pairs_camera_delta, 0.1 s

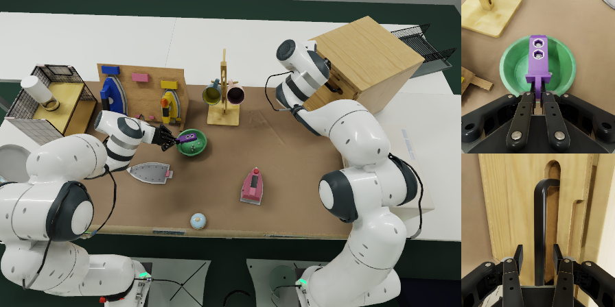R 379 -306 1050, 61 4 79, 62 -64 -45, 43. L -241 -54 1131, 64 18 75, 29 84 -45, 9. Camera 1046, 1 -48 -88

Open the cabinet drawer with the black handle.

R: position x=+6 y=-4 z=+10 rotation rx=+0.2 ry=+0.1 rz=+0.0 grip=+1 | L: position x=+0 y=+0 z=+0 rotation rx=+0.0 ry=+0.0 rz=+0.1 grip=-9
